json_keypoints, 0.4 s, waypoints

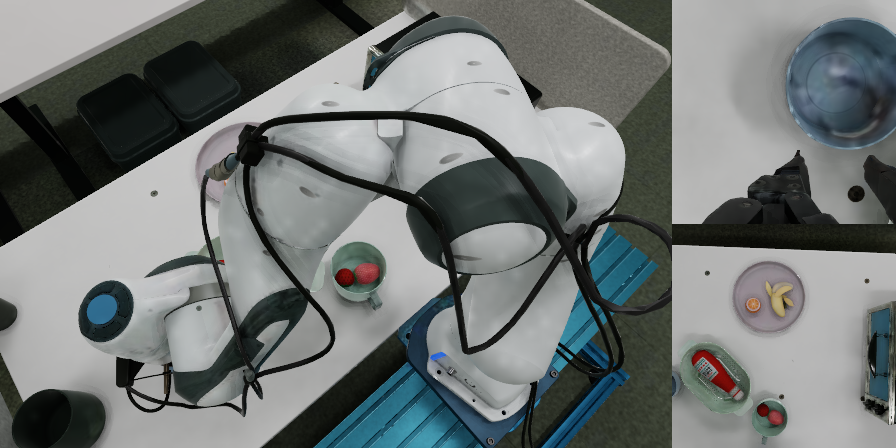R 304 402 125, 8 -5 -100, 87 -48 10, 37. Camera 7 318 1008, 35 -29 -89, -64 -77 0
{"arm": {"points": [294.3, 408.7, 244.4, 279.2, 416.3, 122.1, 329.1, 388.7, 127.7]}}

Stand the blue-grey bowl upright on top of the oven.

{"arm": {"points": [301.3, 467.7, 221.5, 287.4, 474.9, 99.1, 336.8, 446.2, 105.2]}}
